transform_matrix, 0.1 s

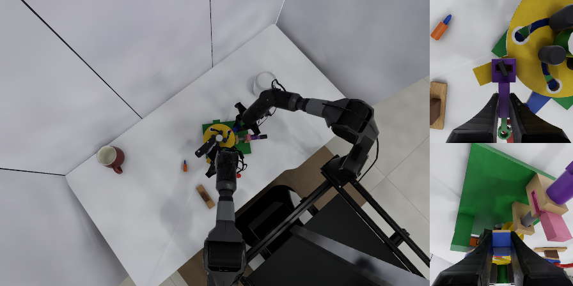R 374 -92 88, 8 50 -86, -99 13 -1, 18. L 315 59 107, 13 0 -99, 11 -99 1, 11. Camera 240 140 1022, 15 -12 -98, -63 -78 0
right matrix: -0.104 -0.992 0.076 0.374 -0.855 0.128 0.502 -0.092 -0.507 -0.012 -0.862 0.088; gripper: 0.018
left matrix: 0.985 0.109 0.133 0.315 0.110 -0.994 0.004 0.059 0.132 0.011 -0.991 0.107; gripper: 0.011

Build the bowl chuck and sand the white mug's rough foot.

right matrix: -0.103 -0.992 0.075 0.374 -0.856 0.127 0.502 -0.092 -0.507 -0.013 -0.862 0.088; gripper: 0.008
left matrix: 0.972 0.192 0.132 0.315 0.192 -0.981 0.016 0.054 0.133 0.009 -0.991 0.109; gripper: 0.000
